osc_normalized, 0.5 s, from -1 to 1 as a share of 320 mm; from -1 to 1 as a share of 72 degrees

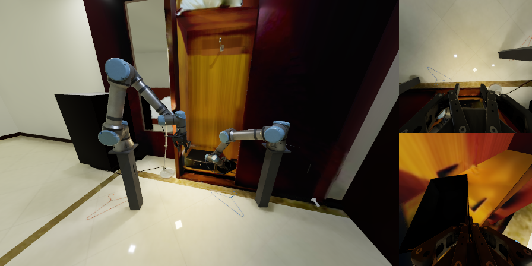R 355 -343 179, 35 -59 -72, -86 -51 0, 4. L -51 155 657, 2 0 -100, 29 96 0, 57. Camera -949 52 1154, 94 -3 -35, -3 -100 1

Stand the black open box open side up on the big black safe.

[0.000, 0.002, 0.245, 0.000, 0.000, 0.000, 1.00, 0.000, 0.000, 0.000, 0.000, 0.000, 0.000, -0.30]
